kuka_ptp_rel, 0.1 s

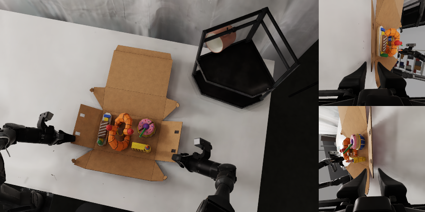R joints -15 102 -40 64 62 -63, 275 -204 58, 15 76 -63, 2 -64 -77, 30. L joints 22 102 -36 -64 62 66, 261 224 57, 19 -75 -63, 2 -64 77, 31. Camera 122 -165 1272, 27 6 -96, 21 -98 0

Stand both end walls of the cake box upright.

R: PTP_REL {A1 0.59, A2 0.32, A3 0.13, A4 0.66, A5 -0.47, A6 -0.32}
R: GRIP(30.4)
L: PTP_REL {A1 -0.67, A2 0.35, A3 0.04, A4 -0.72, A5 -0.45, A6 0.26}
L: GRIP(30.3)
